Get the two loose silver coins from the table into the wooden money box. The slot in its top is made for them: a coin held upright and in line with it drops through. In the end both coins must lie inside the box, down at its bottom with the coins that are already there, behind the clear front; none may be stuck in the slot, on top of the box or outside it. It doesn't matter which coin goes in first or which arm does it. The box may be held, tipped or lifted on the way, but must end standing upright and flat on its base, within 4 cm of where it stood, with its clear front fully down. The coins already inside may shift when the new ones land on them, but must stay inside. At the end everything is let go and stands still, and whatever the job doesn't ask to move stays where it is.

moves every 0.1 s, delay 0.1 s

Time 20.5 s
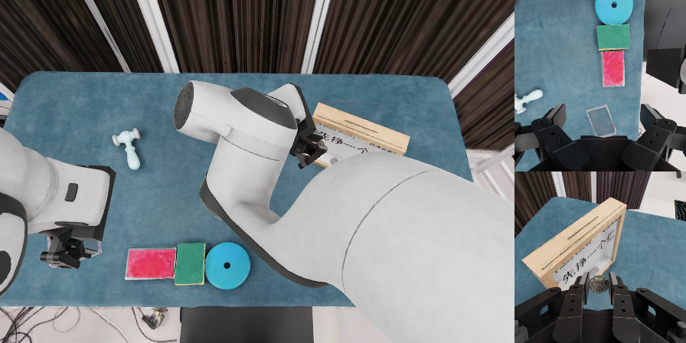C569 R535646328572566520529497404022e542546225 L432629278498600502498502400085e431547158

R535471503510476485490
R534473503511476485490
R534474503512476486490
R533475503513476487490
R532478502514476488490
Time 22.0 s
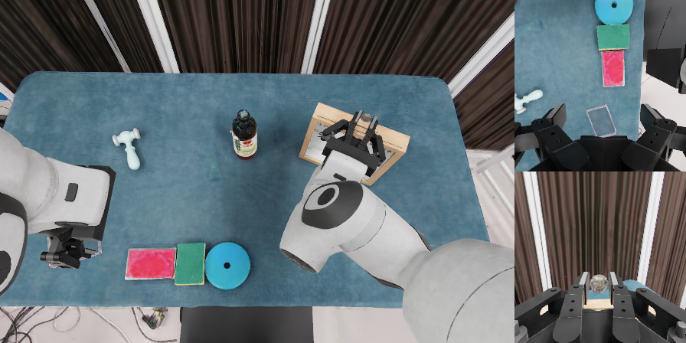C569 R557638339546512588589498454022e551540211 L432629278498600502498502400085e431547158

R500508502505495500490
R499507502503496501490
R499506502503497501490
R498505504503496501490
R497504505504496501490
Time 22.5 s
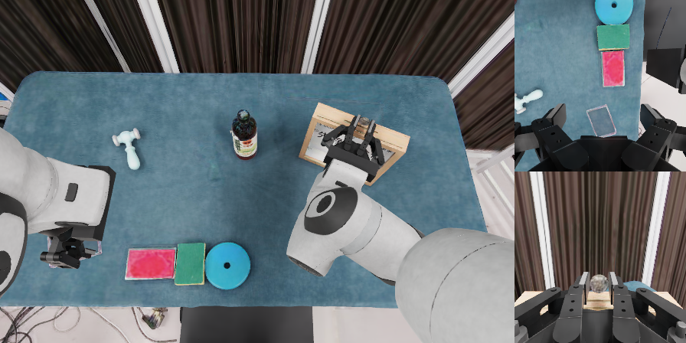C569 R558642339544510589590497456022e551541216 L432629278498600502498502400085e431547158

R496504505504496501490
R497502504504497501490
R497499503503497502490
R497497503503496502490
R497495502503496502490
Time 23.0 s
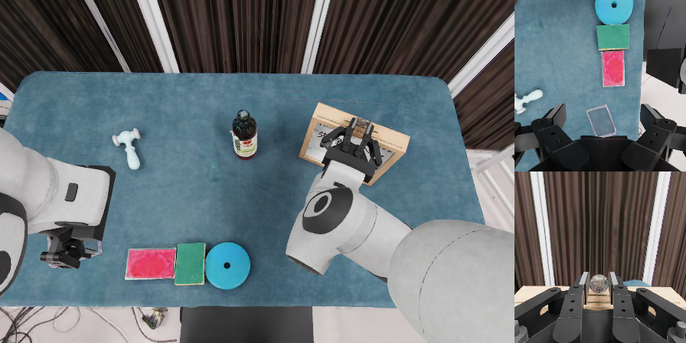C569 R558645340544509590590497456022e550542219 L432629278498600502498502400085e431547158

R497495501503496501490
R497496501503497501490
R499496500503497501490
R501497499
R502498498
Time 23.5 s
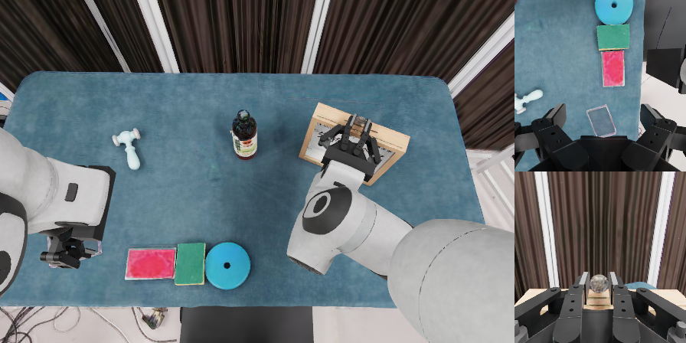C569 R556644341541508591591500459022e550542219 L432629278498600502498502400085e431547158

R504500497
R503500497
R502500498
R501499498
hold
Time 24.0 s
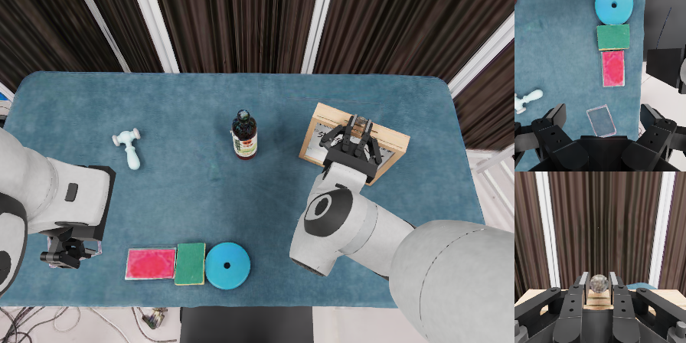C569 R557644341540507591591500460022e551542219 L432629278498600502498502400085e431547158

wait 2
R500498500
R501500501
R501502502
R501504501
R500505501
R500505501
R500505502
R499505502
R499505502
R500505502
R499505502
R499504502
R499503502
R499501502
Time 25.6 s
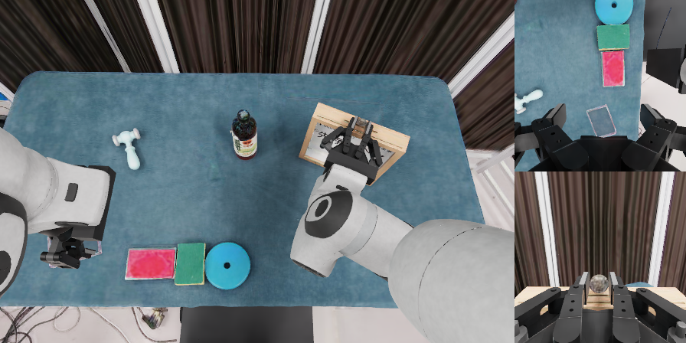C569 R557645340540507591591500460022e550542220 L432629278498600502498502400085e431547158

R499500503
R499499503
R499499503
R499499502
hold
hold
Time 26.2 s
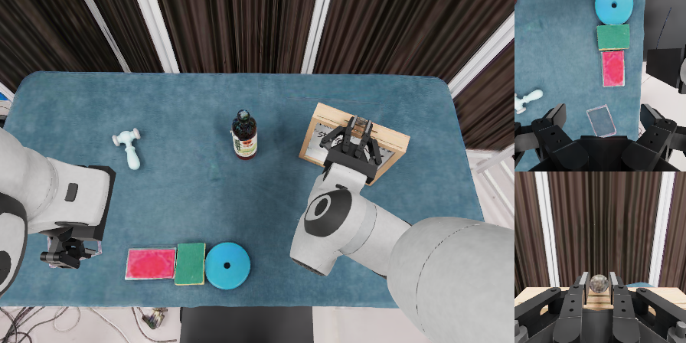C569 R557645341540506591591500460022e550543220 L432629278498600502498502400085e431547158

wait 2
R500502499
R500503499
R500506499
R499508500
R499506500
R499504500
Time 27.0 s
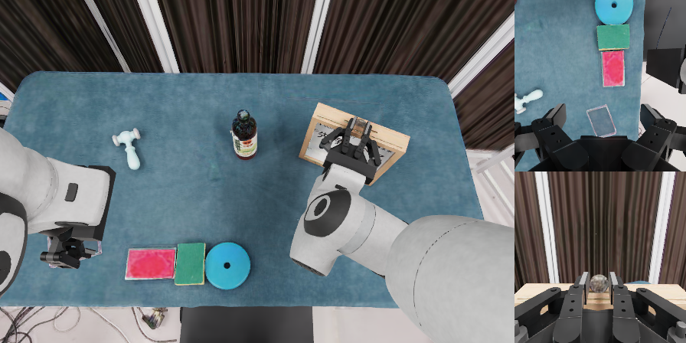C569 R557647341540507591591500460022e550543221 L432629278498600502498502400085e431547158

hold
hold
hold
R499498500
hold
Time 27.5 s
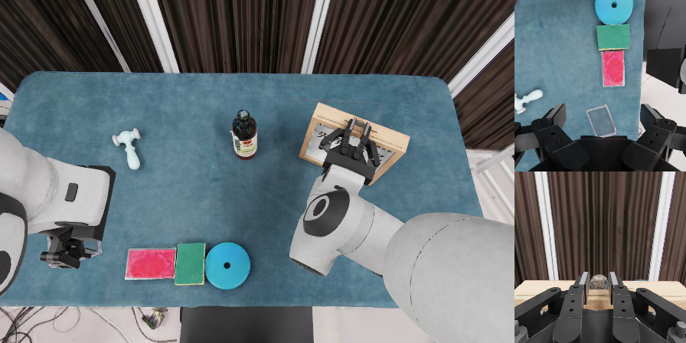C569 R557647341540507591591500459022e550543222 L432629278498600502498502400085e431547158

hold
hold
hold
hold
R500500500499500500514
R500500500499500500514
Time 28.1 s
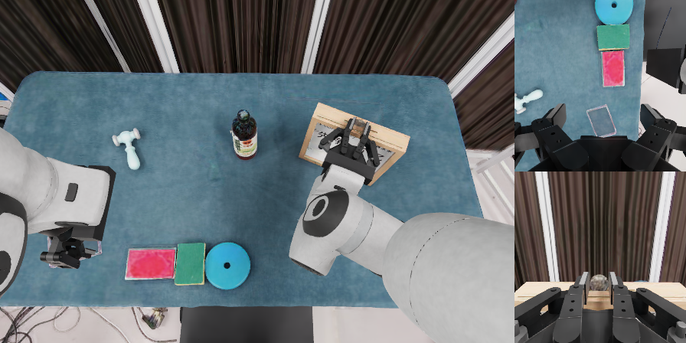C569 R557647341540507591591500460022e550543222 L432629278498600502498502400085e431547158

R500500500499500500514
R500499500499500500505
R498489498
R495478497
R491468493493502503500
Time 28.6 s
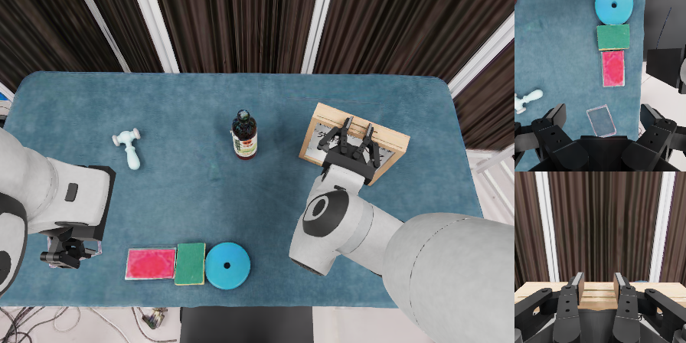C569 R557647341540507591592500460035e550543221 L432629278498600502498502400085e431547158

R488460488487504506500
R487462481482506508500
R486465476479506510500
R487480472477506511500
R488493470476505512500
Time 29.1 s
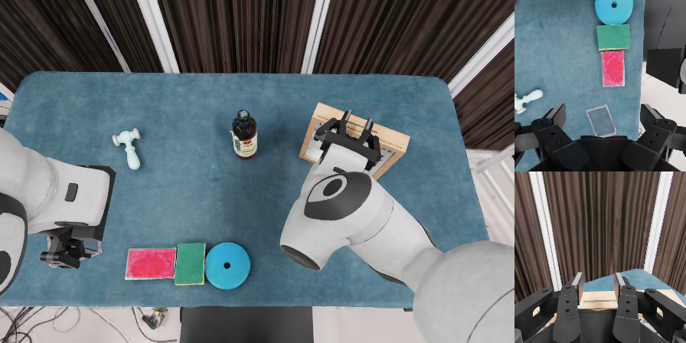C569 R553638338544525586589500455035e552539208 L432629278498600502498502400085e431547158

R490506469476505513500
R492516469476505514500
R493523469476506514500
R494528468476505514500
R494532467477505515500
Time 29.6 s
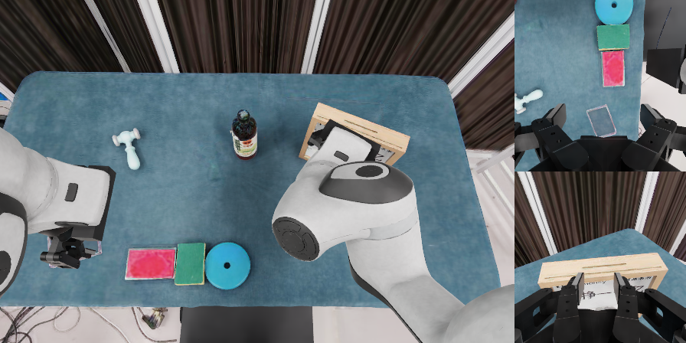C569 R549642329544556571585500447035e554538199 L432629278498600502498502400085e431547158

R493535466478504515500
R493537466478504516500
R491540467479504516500
R492530476485503513500
R491532478485502513500
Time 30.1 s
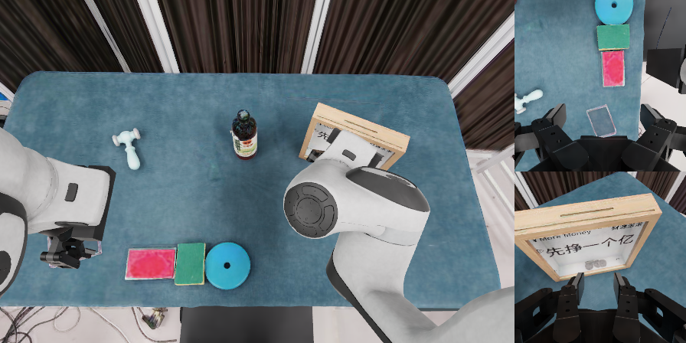C569 R548655318537579549581499441035e555538200 L432629278498600502498502400085e431547158

R491535478484502514500
R492531481486502512500
R492534481486502513500
R491537480486502514500
R491533482488502513500
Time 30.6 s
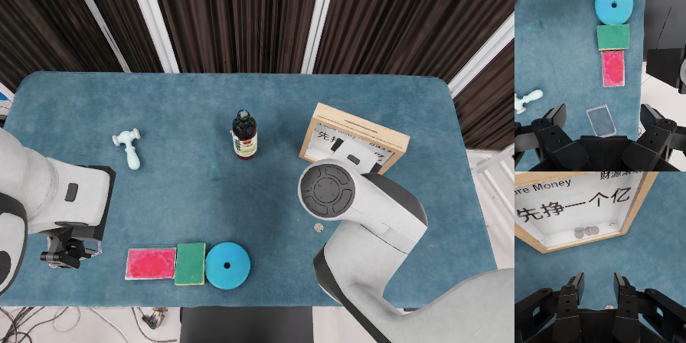C569 R547667310528591531578498437035e555538205 L432629278498600502498502400085e431547158

R492536482487502514500
R492538481487502515500
R493534484489502513500
R494535485489501513500
R495533487490501513500
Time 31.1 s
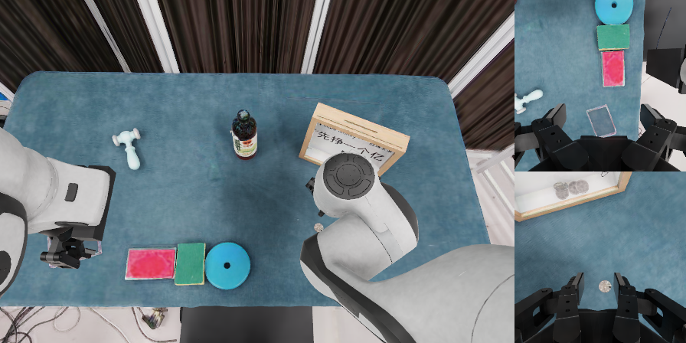C569 R545681302515598513576497435035e554540212 L432629278498600502498502400085e431547158

R495531489491500512500
R496525492493500510500
R497521495496499507500
R497517499498499505500
R497514501500500504500
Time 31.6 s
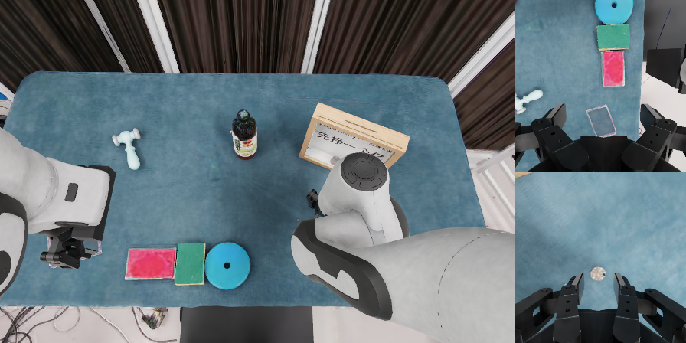C569 R544691296504600500575497434035e552542220 L432629278498600502498502400085e431547158

R497512502500500504500
R497511503501500504500
R497510503501500504500
R497509503501500504500
R498509503501500503500
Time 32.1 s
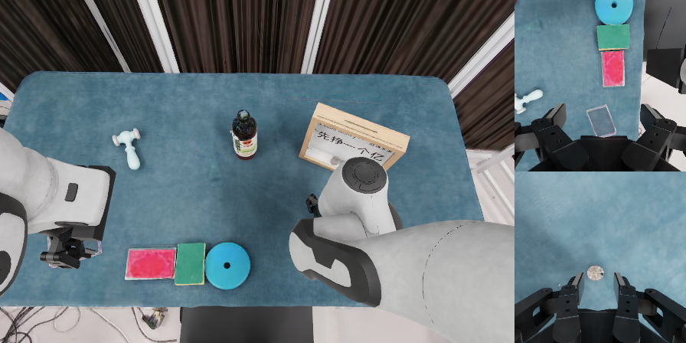C569 R544696294502600498575497434035e551544224 L432629278498600502498502400085e431547158

R498506504501500503500
R498503505502500502500
R498501506502500502500
R497500507503500502500
R497499507503500502500
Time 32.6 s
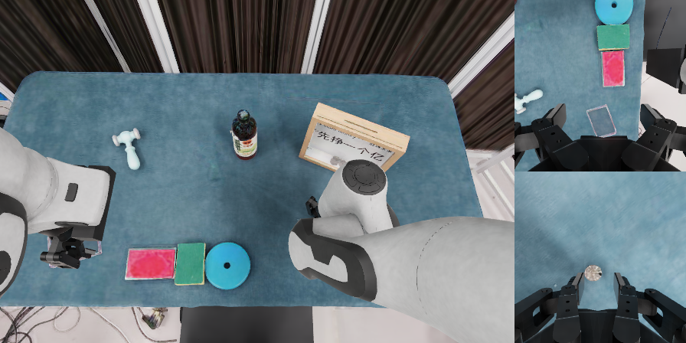C569 R544698293502600497575497434035e551545225 L432629278498600502498502400085e431547158

R497499507502500502500
R498500505
R500500504
R500500503
hold
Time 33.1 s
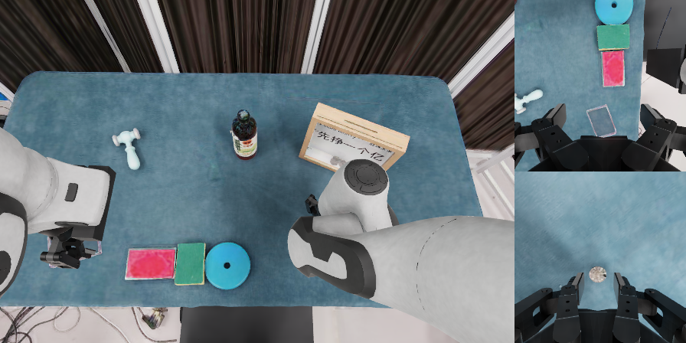C569 R544698295500600499575499434035e551545226 L432629278498600502498502400085e431547158

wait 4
R500506500
R501511501
R501513502
R501514502
R501513502
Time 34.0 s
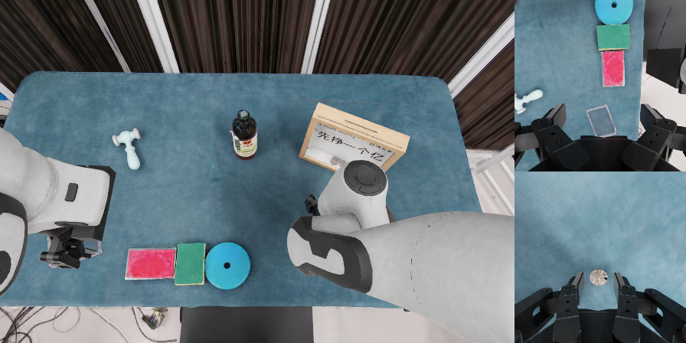C569 R544700295500600499575499434035e551546228 L432629278498600502498502400085e431547158

R500511502
R500509501
R500508501
R500507501
R500507501
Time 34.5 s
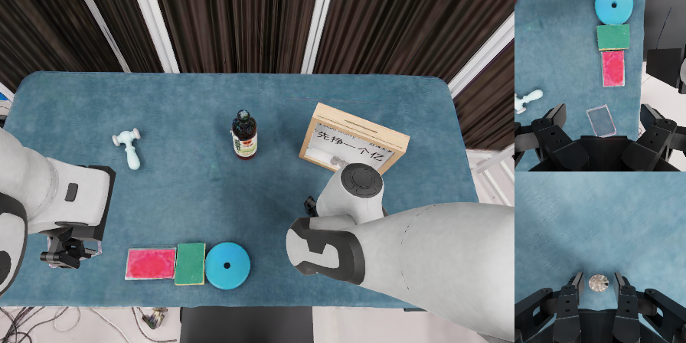C569 R544704295500600498575499434035e550548232 L432629278498600502498502400085e431547158

R500505501
R500503501
R501503501
R501503501
R501503501
R501503501
R501503501
R501503501
R501503501
R501503501
R501503501
R501503501
R501503501
R501502501500500500480
R501501501500500500480
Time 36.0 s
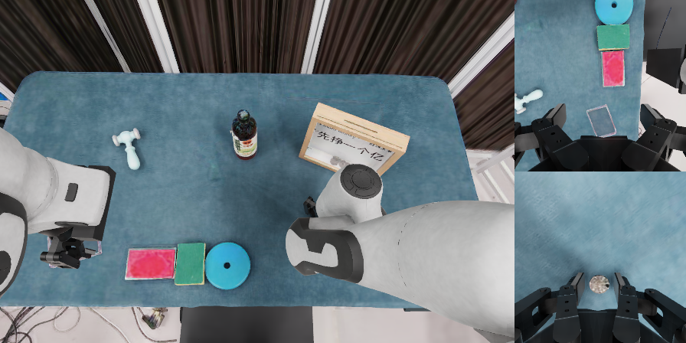C569 R543704295500600499575499434034e550548233 L432629278498600502498502400085e431547158

R501500500500500500483
R502500498500500500492
R502501497500500500493
R502501497500500500493
R502501497500500500493
R502501497
R502501496
R501501496
R501501496
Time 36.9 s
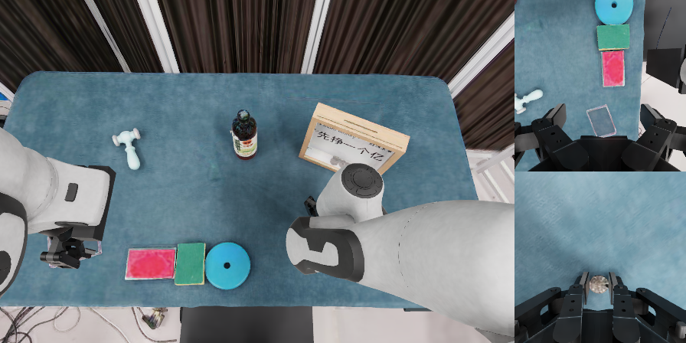C569 R544704296499600500575500434022e550548232 L432629278498600502498502400085e431547158

R501501496
R501501496
R501500496
R501500496
R500495498
R500489501
R499476506501500498490
R498463511503499497490
R499443520508498493490
R499426525511497489490
R500416528515497486490
R501412528518497484490
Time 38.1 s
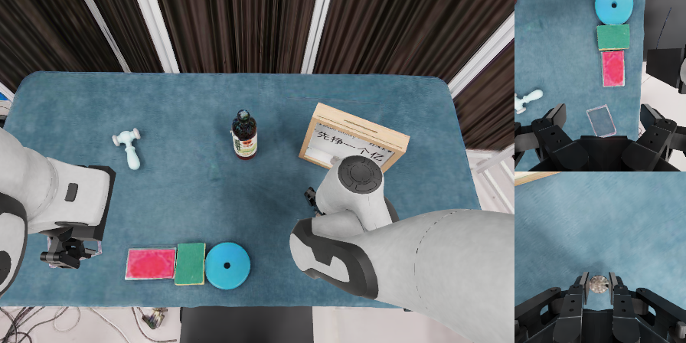C569 R543694303505600508578501438022e551545225 L432629278498600502498502400085e431547158

R505414526520498483490
R509419525521498483490
R513424525522499483490
R514428526523499482490
R516432526524499482490
